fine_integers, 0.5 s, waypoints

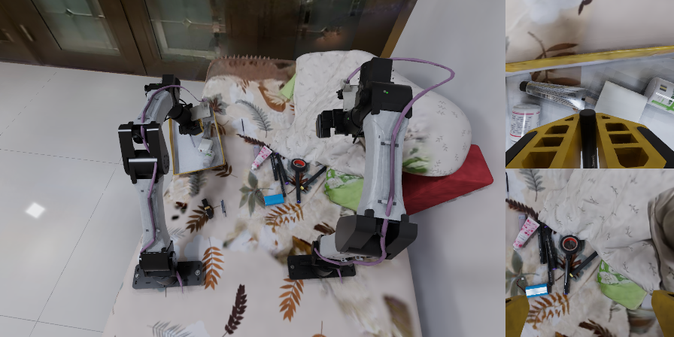R 283 -275 317, 48 0 -88, -1 -100 0, 94. L 503 148 96, 19 -45 -87, -98 -15 -14, 10. Camera -179 -8 868, 54 -3 -84, -5 -100 0
28317,-27528,31744,30432,-173,7701,9438,50259,14802,9568,21273,-18968,6674,996

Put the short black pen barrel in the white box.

28308,-27529,31743,30433,-170,7696,9440,52689,18240,5296,21178,-18767,6659,438
